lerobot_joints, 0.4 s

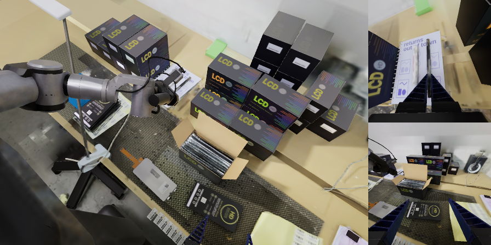R joints 65 -46 -13 -137 6 -16 -46, 242 -318 202, 92 27 -28, 28 -96 2, 103. L joints -56 27 -59 -71 10 66 32, 561 135 34, 68 14 -71, -7 -96 -26, 10. Camera 176 -238 749, 37 30 -88, 63 -78 0
{"right_j1.pos": 65.1, "right_j2.pos": -45.6, "right_j3.pos": -13.1, "right_j4.pos": -137.1, "right_j5.pos": 6.3, "right_j6.pos": -15.7, "right_j7.pos": -46.2, "right_grip.pos": 100, "left_j1.pos": -55.5, "left_j2.pos": 26.9, "left_j3.pos": -58.7, "left_j4.pos": -71.4, "left_j5.pos": 10.4, "left_j6.pos": 65.8, "left_j7.pos": 32.4, "left_grip.pos": 10}

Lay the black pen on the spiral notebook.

{"right_j1.pos": 65.1, "right_j2.pos": -45.6, "right_j3.pos": -13.1, "right_j4.pos": -137.1, "right_j5.pos": 6.3, "right_j6.pos": -15.7, "right_j7.pos": -46.2, "right_grip.pos": 100, "left_j1.pos": -55.4, "left_j2.pos": 26.8, "left_j3.pos": -58.8, "left_j4.pos": -71.2, "left_j5.pos": 10.2, "left_j6.pos": 65.4, "left_j7.pos": 32.3, "left_grip.pos": 20}
